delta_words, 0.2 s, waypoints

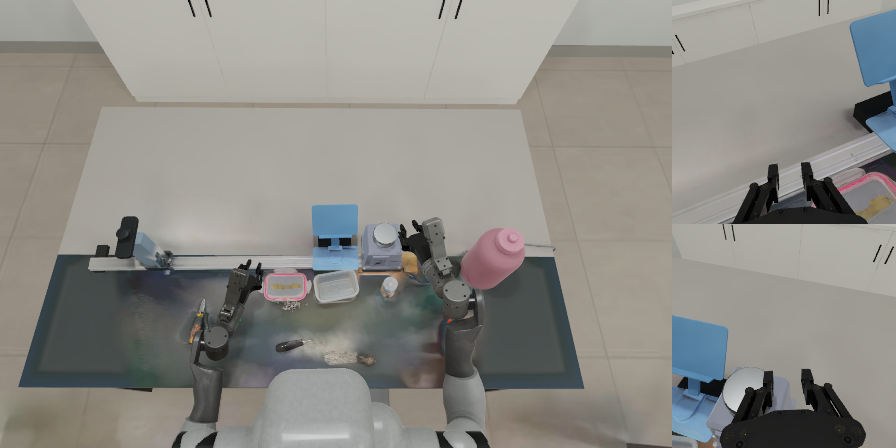R 203 1015 459, -29 37 88, 94 -5 32, 29. L -228 1138 392, 23 33 92, 96 9 -28, 24. Camera 1262, 1 91 42, 100 -1 0

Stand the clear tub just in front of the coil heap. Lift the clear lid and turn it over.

R left 7 down 6 near 33 tipnear 2 ccw 8 tipright 4 close 2 L right 3 down 5 near 8 tipnear 3 cw 6 tipleft 4 close 1
